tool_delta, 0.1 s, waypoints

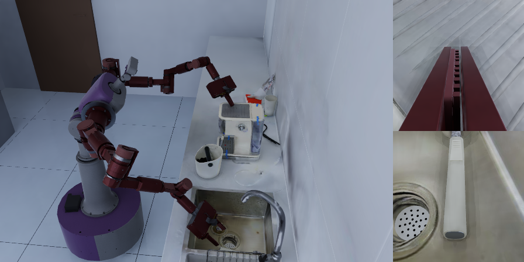R 107 1327 1067, 69 66 -28, -37 0 -93, 90. L 201 992 1724, 49 63 -60, -78 1 -62, 0. Base. Camera 1286, 0 56 83, 100 0 0

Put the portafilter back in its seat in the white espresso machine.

R491499533501501500501 L499500501500500500500 B500500501
